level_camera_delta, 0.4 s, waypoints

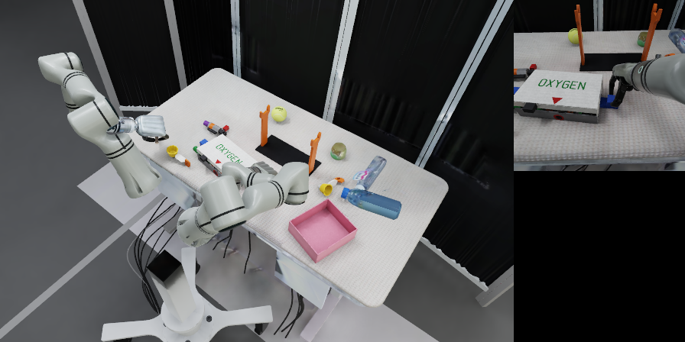R -15 1130 876, -57 80 20, 58 22 79, 28, tips -16 97 110, -32 121 134, -29 87 77, -41 86 60, -60 81 54. L -392 1089 1057, -5 100 1, 98 4 19, 11, tips 14 97 105, 40 109 135, 36 84 80, 49 85 63, 64 81 53. Camera 1150, 0 77 64, 100 0 0

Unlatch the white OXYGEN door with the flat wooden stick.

R502501499500501500472t500500500i500499500 L474523525499483497489t500500501i500500500
